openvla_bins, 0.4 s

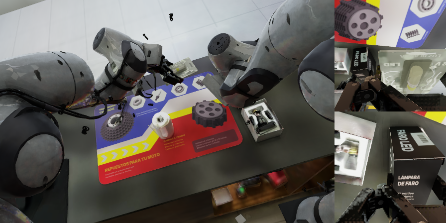R 304 -97 926, 47 26 84, -55 -67 51, 58. L 38 -147 896, 67 17 72, -39 -75 53, 82. Camera 876, -19 -50 -84

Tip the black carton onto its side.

120 107 92 128 128 128 167 128 128 128 128 128 128 237
